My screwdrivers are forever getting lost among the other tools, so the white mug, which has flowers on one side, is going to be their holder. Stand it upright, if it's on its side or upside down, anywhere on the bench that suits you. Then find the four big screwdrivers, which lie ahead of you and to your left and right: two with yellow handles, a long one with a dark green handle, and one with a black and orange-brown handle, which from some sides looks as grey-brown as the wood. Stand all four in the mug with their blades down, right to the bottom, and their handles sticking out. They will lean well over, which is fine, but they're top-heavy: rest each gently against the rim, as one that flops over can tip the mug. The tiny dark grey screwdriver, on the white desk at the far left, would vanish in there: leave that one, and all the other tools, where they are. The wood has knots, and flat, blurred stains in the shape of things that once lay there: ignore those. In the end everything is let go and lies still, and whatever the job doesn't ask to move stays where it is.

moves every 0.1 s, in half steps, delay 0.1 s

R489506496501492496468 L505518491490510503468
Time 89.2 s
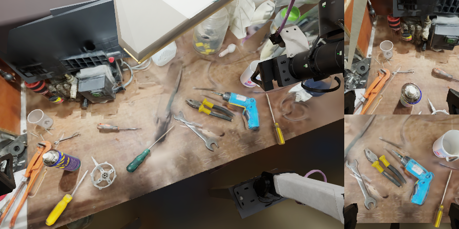C565 R568593324483588544594501534090 L397595268472555578594501533090

R477512493502486494468 L511538483481520505468
R459524484501474492483 L513562471470530506483
R444528478502466488500 L515580461462536505500
R437528474505460487500 L515588456458540503500
R435528473507460488500 L515588455456540502500
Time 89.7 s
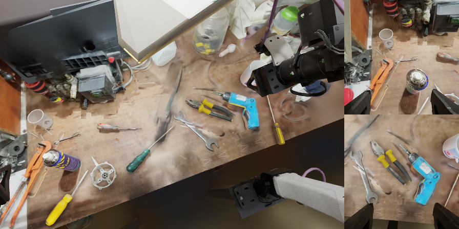C565 R560599320480590538588499548059 L396605263478567571597510521058

R437528475507460488500 L515586455458540503500
R437528475506460490500 L515584455458540503500
R434528477506458490500 L515584455458540503500
R435530475504458489500 L514582454458538503500
R435532475504458489500 L509582450458536503500
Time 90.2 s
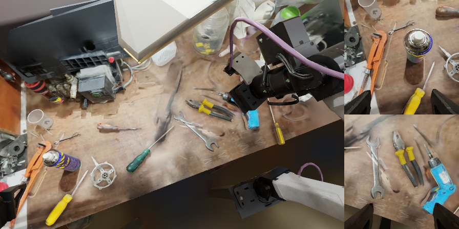C565 R546606314477592532571493571059 L397620255489583555599515497058

R434534477502460488500 L506582446457534505500
R434540477503460486500 L504582446455534504500
R432540476503458486500 L504582446455534504500
R432540476502458488500 L503578448458532503500
R434540477502458488500 L505574448459530501500
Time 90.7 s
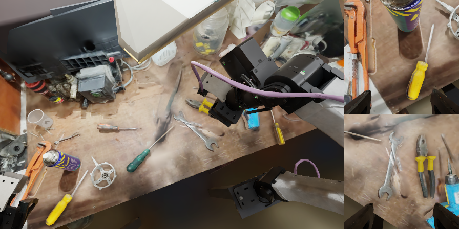C565 R533613309476594525548489587059 L396636247495594533595515474058

R433542474501458487500 L505564455463526501500
R434542472501458487500 L504558461468524500500
R434542472501458487500 L504548467472520500500
R434540472501456487500 L507542471477520500500
R434540470501456487500 L508534475479516498500
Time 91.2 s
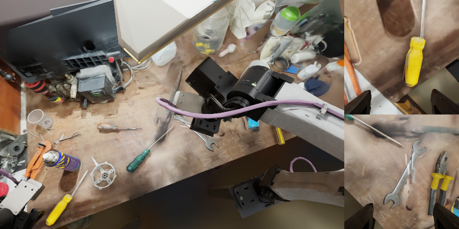C565 R520621303479596517522488597059 L396647241496599515591510460058

R432536471502456488500 L511530476482514497500
R429530473502456490500 L512526481484512496500
R427526474503456493500 L512524481484510496500
R427526474503454493500 L512520481487508495500
R430528471501454492500 L512518481487508495500
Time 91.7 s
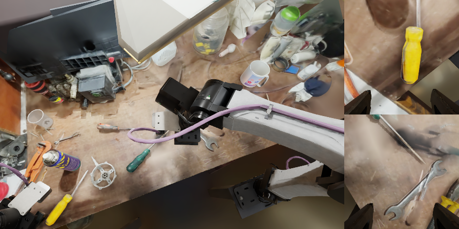C565 R507630298484598510494489599059 L395652239495600508588508453058

R431528469500454489500 L514518482487508495500
R431530469500454489500 L514518482487508495500
R434532466498454489500 L515518482488508493500
R439534464499454487500 L516516481488506493500
R441534464497454486500 L517512483490504492500
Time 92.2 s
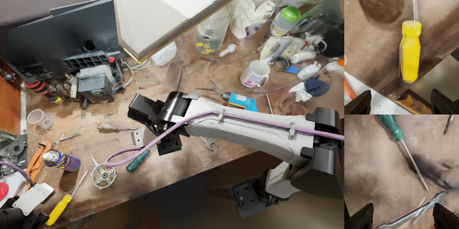C565 R492637293489599506467491594059 L395654237495600504586506450058

R443534463498454484500 L517510485492504493500
R448534463496456483500 L516506487492504493500
R455534461496458483500 L515506489494502493500
R464530465496464483500 L517506489494502493500
R472526468495468485500 L517506489495502492500
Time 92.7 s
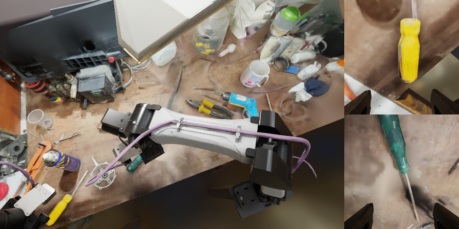C565 R478644289493600504444493583059 L395655237495600503586506449058

R479522471495472485500 L515504489494502493500
R483520472494474487500 L513502490494500493500
R489518474494478487500 L510502491496500494500
R492516476494480487500 L508500495
R496516477496484488500 L505500498
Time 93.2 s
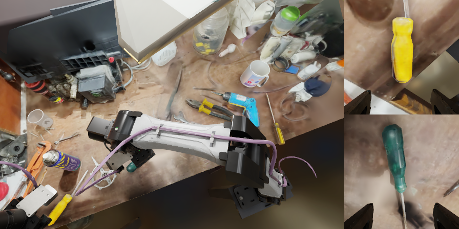C565 R471647287496600503434495575059 L397656235498600500586502449058

R499514476495486490500
R500514477495486490500
R500514478495486490500
R499514480495486490500
R500514478494488487500
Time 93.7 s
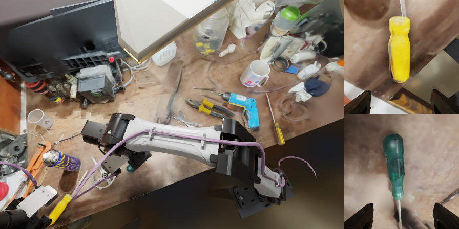C565 R468649285497600503430496571059 L398656235498600500586501449058

R500514478496488488500
R500514478495488490500
R508512479495490490500
R511510483495492490500
R512508485495494492500
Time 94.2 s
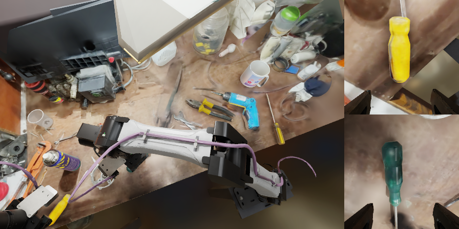C565 R466650284498600502427497568059 L398656235498600500586501449058

R510508485495496492500
R512510485495496492500
R512508485495496492500
R510508487497496492500
R507506488498496495500
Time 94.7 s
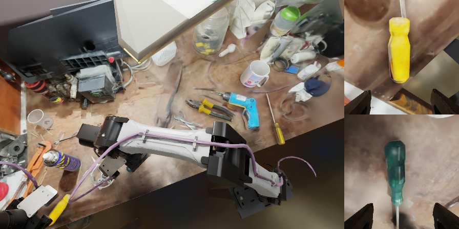C565 R467650284501600501426500568059 L398656235498600500586501449058

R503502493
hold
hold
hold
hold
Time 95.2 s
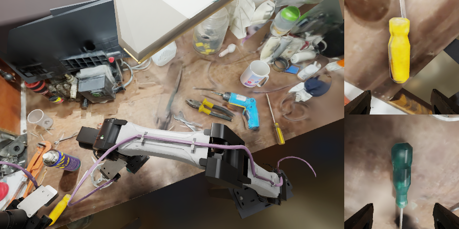C565 R467651282502600501425501566059 L398656235498600500586501449058

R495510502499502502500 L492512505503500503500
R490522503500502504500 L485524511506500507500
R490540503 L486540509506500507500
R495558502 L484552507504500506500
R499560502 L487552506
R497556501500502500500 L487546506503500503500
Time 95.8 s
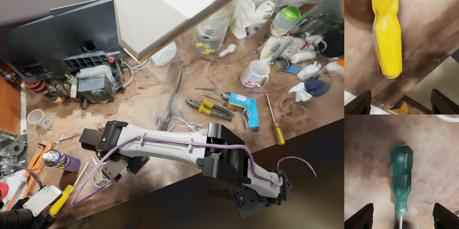C565 R467657282502600500425501566059 L398663235498600501586502448058

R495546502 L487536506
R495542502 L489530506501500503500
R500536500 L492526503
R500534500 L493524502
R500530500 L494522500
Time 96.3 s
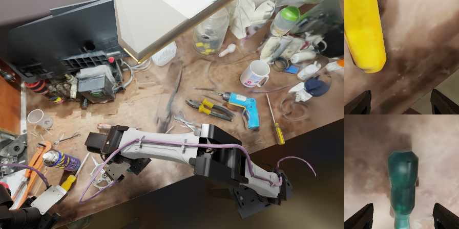C565 R467663282502600500425501566059 L397669236497600501586503448058

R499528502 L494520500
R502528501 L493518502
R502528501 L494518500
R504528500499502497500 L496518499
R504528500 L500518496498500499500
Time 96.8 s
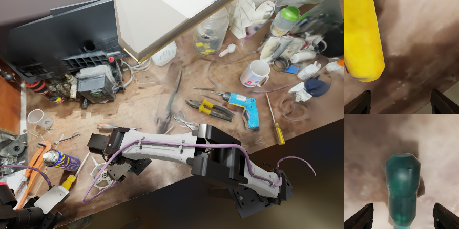C565 R467666282502600500425501566059 L397672236497600501586503448058

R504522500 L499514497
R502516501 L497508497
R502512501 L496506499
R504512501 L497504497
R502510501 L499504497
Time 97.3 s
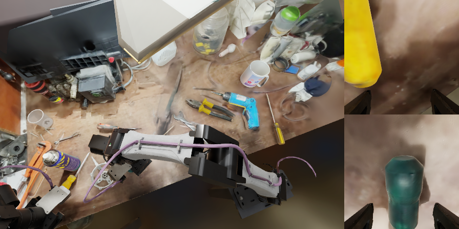C565 R467667282502600500425502566059 L397673236498600501586503448058

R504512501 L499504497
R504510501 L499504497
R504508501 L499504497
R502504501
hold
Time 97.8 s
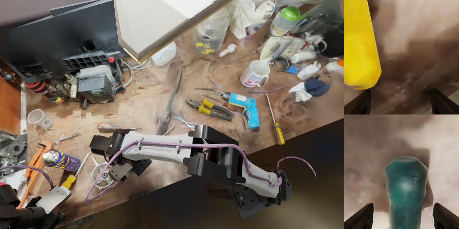C565 R468669282503600500425502566059 L397674236498600501585502448058

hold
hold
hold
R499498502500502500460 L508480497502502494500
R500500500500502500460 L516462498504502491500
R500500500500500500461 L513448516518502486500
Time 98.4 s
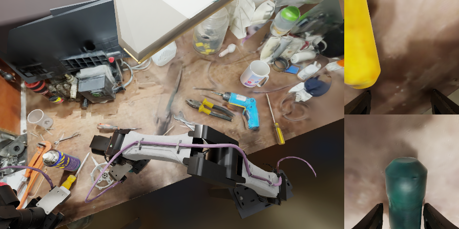C565 R468669282502600500426502567031 L398673234499600500585501448058

R500500500500500500471 L505438538534502483500
R502500501500500500470 L496446550547500479500
R504500500501500498470 L497458557552500477500
R504484501501502498490 L499468558552500475500
R504470501502506501490 L496472561554500476500
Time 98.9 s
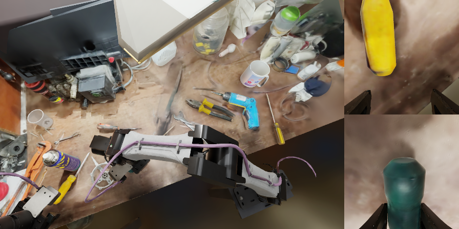C565 R468669282503600500426502567031 L397666240509597523588503452058

R509440504505516508490 L490480560550498481500
R514412503511524517490 L484484558546496486500
R509414505511520517490 L488484549535498492500
R503394510515524527490 L489492539525500497500
R507390509518530531490 L493500534517500500500
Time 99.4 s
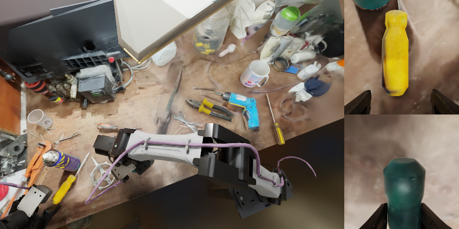C565 R472663281501600501433500574031 L396666246518590541590503456058

R517404506518528526490 L496504526511500500500
R517396506519530529490 L502508522509500499500
R519396507520530531490 L505510521508498497500
R521406508519528529490 L509508521506500496500
R524402511521530529490 L509508521506500496500
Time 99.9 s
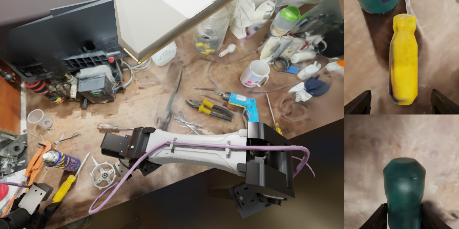C565 R481648281491599510449487585031 L395669248517588544590505456058

R525400514522532532490 L509506521505500498500
R525410514520528527490 L509504516505498498500
R530404516521530529490 L509504516506498496500
R533402519521532529490 L507504516506498496500
R536414518520530527490 L506504517506500496500
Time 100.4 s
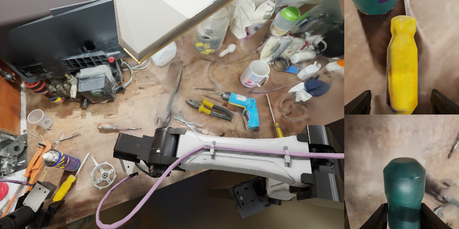C565 R489636282482596520467475591031 L396671249517588544590505456058

R537410521521530528490 L508504518506500496500
R543410523521532528490 L508504518
R543420521520530525490 L509502516
R546416524521530528490 L511502515
R551414528521532528490 L511502515504500495500
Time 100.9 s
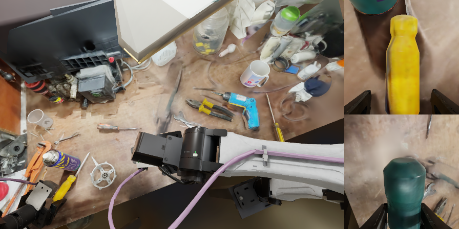C565 R498624283475592532486464592031 L396672250517588544590505456058

R546422526520530525490 L511502515504500495500
R550418532521532528490 L509500514504500495500
R555418536523534528490 L506496511
R548430531520528525490 L506496511
R550426537520530525490 L507496509
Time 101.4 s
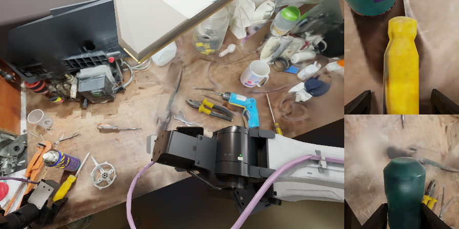C565 R508613286471585543506457590031 L397673251517588544590504456058

R552426542521532528490 L507496509
R559424546523534528490 L507496509
R566420551524536531490 L506496507
R565420553524538531490 L502498505
R565424553524538531490
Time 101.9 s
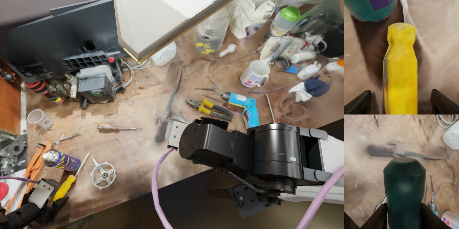C565 R518604291469578555527452584031 L398673252519587545590503456058

R565428555523538530490
R566430558524536531490
R565428559524536531490
R563428559526536534490
R558426561527534536490
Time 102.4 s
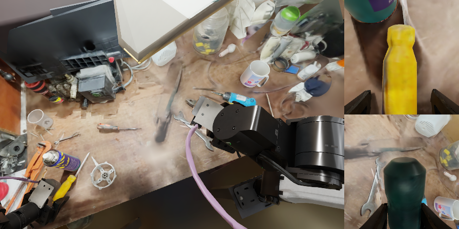C565 R531597299472569566549450572031 L398673252519587546590503456058

R555426562527534536490
R555426564529534537490
R552426565529532535490
R547430561530528533490
R540430556528524532490
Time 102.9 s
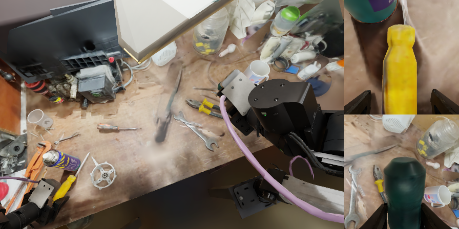C565 R544592309481560578570453554031 L398673252519587545590503456058

R539430556529522535490
R541430561531524536490
R545430562532524534490
R543428562533524532490
R539430556533522530490
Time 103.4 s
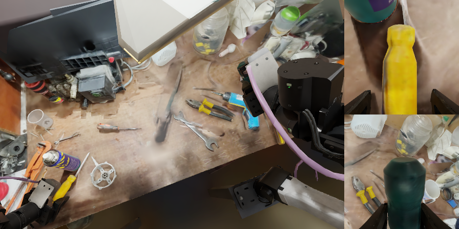C565 R555589319489553584584460536031 L398673252519587545590503456058

R534434552532520527490
R528440545529518524490
R525440542528516522490
R520442536529514520490
R520444531527514519490
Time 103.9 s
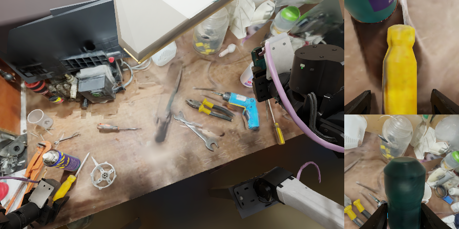C565 R561588327496548588591465523031 L398673252519587545590503456058

R517444528526512516490
R516444525526510516490
R513444522526510516490
R512444520527510515490
R509446521525508514490
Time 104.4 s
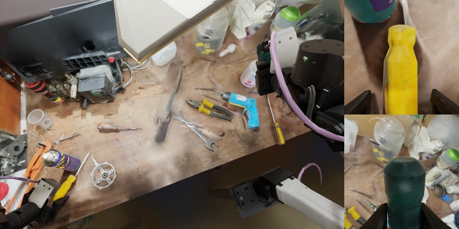C565 R564588330499546589593468517031 L398673252519587546590503456058

R512446520525508514490
R514446520525510514490
R512446518525510514490
R512446518525508512490
R514450518524510511490
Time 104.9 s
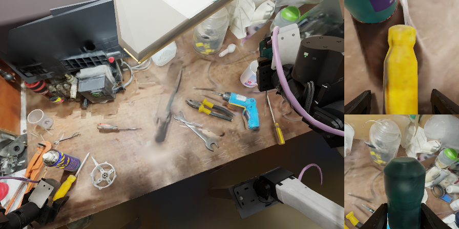C565 R565588332501545590594470514031 L398673252519587546590503456058

R511448515524508511490
R506448511522506509490
R505446508524504509490
R504446506524504509490
R504446506522504509490
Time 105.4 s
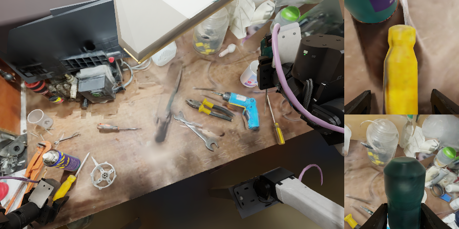C565 R566588333502544590595471512031 L398673252519587546590503456058

R506446507522504509490
R505448504522504509490
R505454504519504507490
R503466503513504505490
R503480503508502501490
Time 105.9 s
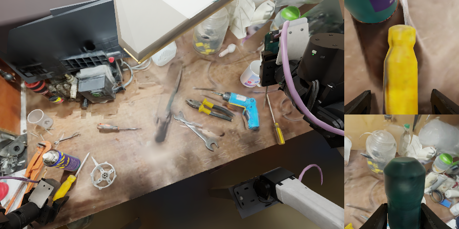C565 R566583334501537593596474509031 L398673252519587546590503456058

R501490503
R502494501
hold
hold
hold
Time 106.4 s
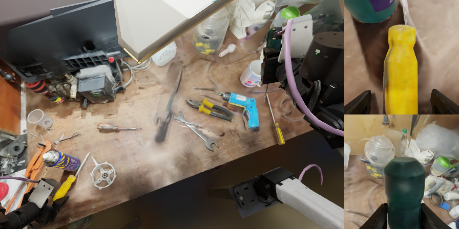C565 R566582334502535594596474508031 L398673252519587546590503456058

R503496514502500501490 L500500500500500500460
R506492530505500504490 L500500500500500500460
R513494554506502507490 L500500500500500500461
R513496572508500507490 L500500500500500500469
R517498579508500507490 L503500497498500499469
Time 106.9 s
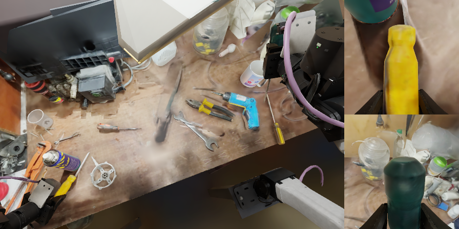C565 R570583341506534594597476502031 L398673252519587546590503456033

R517496579510500508490 L506502496499500497469
R517492579510500508490 L520490488496500494490
R517490579510500508490 L531480480495500492490
R517492577510500508490 L551458475493498491490
R516494575510500508490 L563440471493496491490
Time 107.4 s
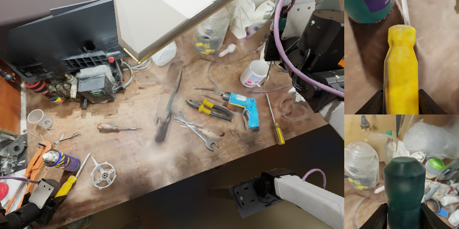C565 R577585356511532594598479496031 L399670251520587545590502456033

R507494554508498507490 L559452474494494489490
R507494554508500507490 L567454477492492488490
R510494557507500509490 L574456479491492486490
R511496554507500509490 L569458484492492488490
R516502560505502508490 L565460493495496492490
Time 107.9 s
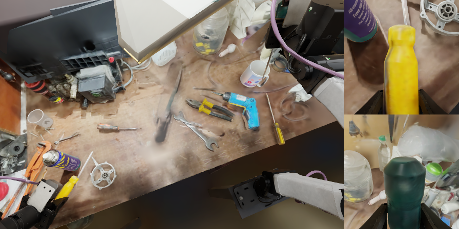C565 R582586367514530594598481491031 L409658251519587546590504456033

R516506564505502508490 L566464500494502493490
R520504576505504510490 L571466510497514497490
R524506582506504511490 L569464516498522499490
R524508578506504511490 L565464525500524500490
R521506574509504510490 L563466531502526501490
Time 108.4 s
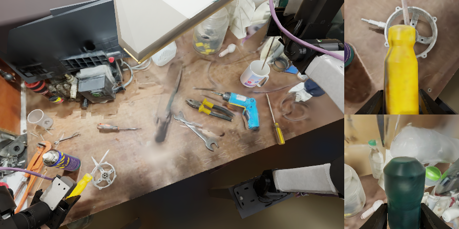C565 R588588380518529594598485486031 L424652254526587541582502442033

R514518553508500507490 L564470535504528501490
R507528533509498505490 L563474537504528501490
R499546513507498505490 L563478542504530501490
R495566502505496504490 L563482543502530501490
R492588499499496504490 L563484548506530502490
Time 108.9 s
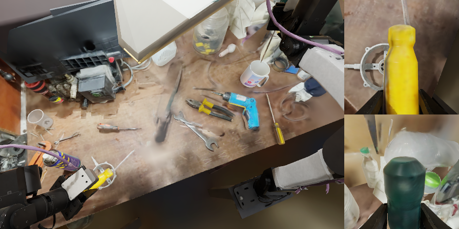C565 R590592386520524595598487482031 L440648260536588531564501423033

R493588497499496504490 L563486552507530503490
R493586497 L563488554508532501490
R494588493499496504490 L562490556508532501490
R494592498490496503490 L561494558509532499490
R493590502486496503490 L564494557511536500490
